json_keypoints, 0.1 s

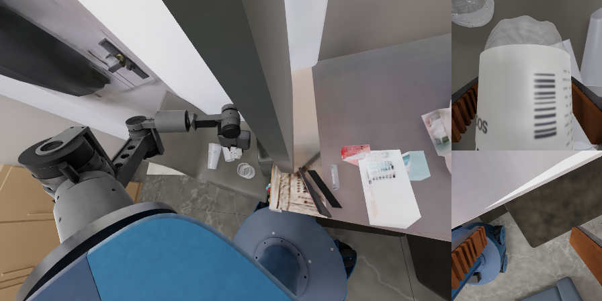R 489 -487 453, 12 0 -99, 0 -100 0, 68. L 385 408 106, -27 18 -95, -38 88 27, 58. Base. Head 42 79. Camera 321 38 790, 4 52 -85, 52 -74 -43
{"right": {"points": [474.7, -487.3, 572.2, 488.9, -443.1, 453.1, 489.0, -531.1, 452.9]}, "left": {"points": [417.4, 386.9, 219.8, 370.0, 442.4, 116.8, 399.9, 373.4, 95.5]}, "base": [0.0, 0.0, 0.000], "head": [0.734, 1.372]}

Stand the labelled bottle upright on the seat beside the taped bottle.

{"right": {"points": [474.9, -487.0, 572.1, 489.2, -442.9, 453.0, 489.2, -530.9, 452.9]}, "left": {"points": [406.9, 387.8, 218.0, 360.0, 446.2, 116.7, 389.1, 379.5, 93.6]}, "base": [-0.2, 0.0, 0.000], "head": [0.732, 1.373]}
